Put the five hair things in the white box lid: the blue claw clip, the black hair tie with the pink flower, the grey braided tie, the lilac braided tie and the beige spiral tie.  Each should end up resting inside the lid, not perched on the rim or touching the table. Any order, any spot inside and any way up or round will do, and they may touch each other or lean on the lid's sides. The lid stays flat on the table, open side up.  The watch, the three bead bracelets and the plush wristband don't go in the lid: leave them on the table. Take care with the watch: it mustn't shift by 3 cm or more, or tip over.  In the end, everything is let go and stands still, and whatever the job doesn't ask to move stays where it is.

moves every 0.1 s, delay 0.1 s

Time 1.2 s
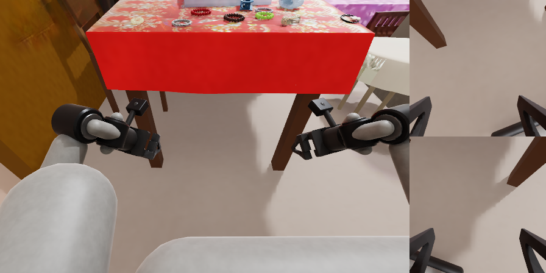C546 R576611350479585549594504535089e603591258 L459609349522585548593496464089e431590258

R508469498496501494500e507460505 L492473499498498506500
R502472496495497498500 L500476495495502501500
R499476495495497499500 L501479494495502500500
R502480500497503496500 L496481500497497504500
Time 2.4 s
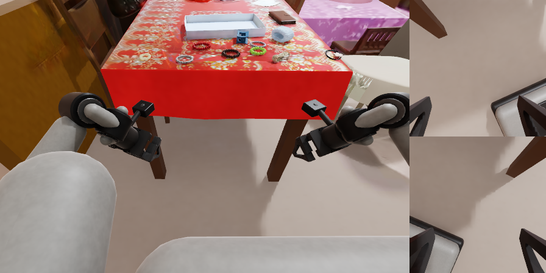C546 R574615345486591539593499537089e605581259 L454614348515591538591502459089e420581263

R499474497495498499500 L503477496495502500500
R504478502498502495500 L496480502498497504500
R503471498496498497500 L497472499496501502500
R498475495495498500500 L503477495495502501500
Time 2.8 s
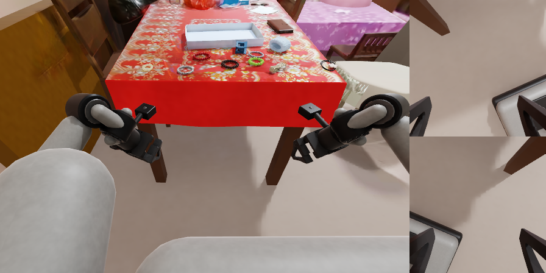C546 R575619345483593532591502542089e610581262 L460618345518593531591497458089e424580262

R503479501497503496500 L496480501498498505500
R504471499495498497500 L498471498496502503500
R498474496495498499500 L502476495495502501500
R504477502498503495500 L497480502498497504500
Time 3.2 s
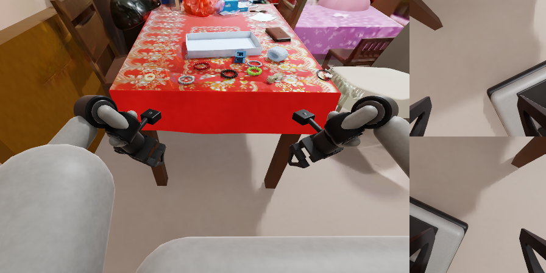C546 R572620347484595528590502543089e607578266 L457619348516595528589498455089e421578268

R504470499496498497500 L496471499495501503500
R499475495495498499500 L502476494494502501500
R504477501498502496500 L495478503499497505500
R505469499495498497500 L496471499496501503500
